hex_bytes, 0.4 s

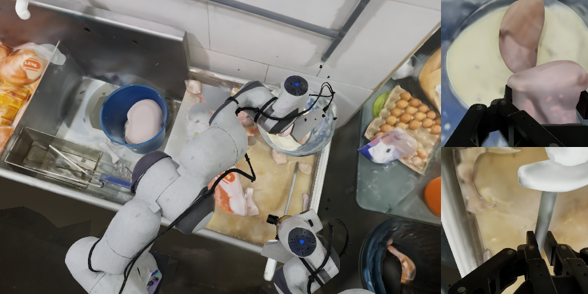R 220 1165 89, 6 97 21, -94 -1 34, 14. L 244 1158 448, 10 99 4, -75 10 -65, 67. Camera 1518, 0 95 30, 100 0 0

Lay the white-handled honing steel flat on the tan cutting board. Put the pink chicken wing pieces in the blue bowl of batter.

8058128717DC7F579AFFF7FE8038C77FD8027F4AF8
